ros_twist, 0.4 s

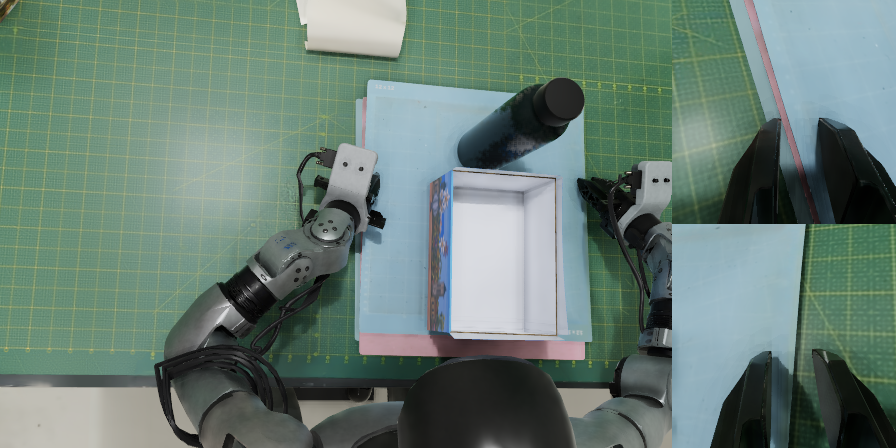R 338 -331 13, 69 25 -68, 11 -96 -25, 21. L 332 5 13, 65 -42 -63, -31 -91 28, 20. Camera 146 179 858, 13 -15 -98, 2 -99 16

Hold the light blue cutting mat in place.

right_twist: {linear: {x: -0.001, y: 0.019, z: 0.000}, angular: {x: 0.00, y: -0.01, z: -0.01}}
right_gripper: {position: 0.021}
left_twist: {linear: {x: 0.002, y: -0.009, z: 0.000}, angular: {x: 0.00, y: 0.00, z: 0.00}}
left_gripper: {position: 0.020}
